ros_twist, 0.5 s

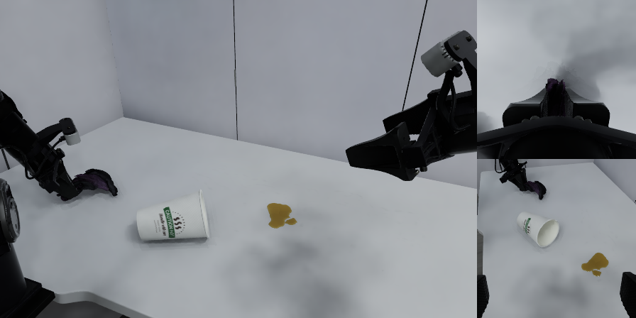R 224 -126 274, 26 85 -46, 95 -30 -1, 99. L 269 436 30, 33 -27 -91, 63 77 0, 17. Camera -227 -130 488, 81 32 -50, 37 -93 0

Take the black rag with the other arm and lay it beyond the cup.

right_twist: {linear: {x: 0.000, y: 0.000, z: 0.000}, angular: {x: 0.00, y: 0.00, z: 0.00}}
right_gripper: {position: 0.099}
left_twist: {linear: {x: 0.000, y: -0.001, z: 0.000}, angular: {x: 0.00, y: 0.00, z: 0.00}}
left_gripper: {position: 0.000}
